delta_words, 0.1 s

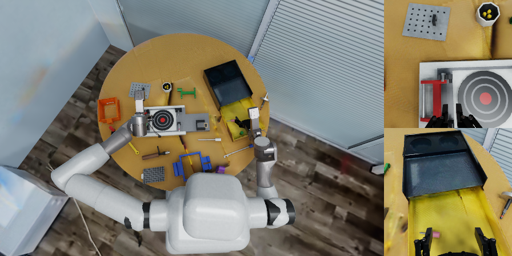R 278 1130 430, -13 61 78, 98 -1 17, 70. L -241 1127 432, -3 87 49, 100 0 6, 12. Camera 1227, 0 95 31, 100 0 0

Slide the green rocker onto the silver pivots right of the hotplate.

L right 1 up 6 near 4 tipaway 0 open 1
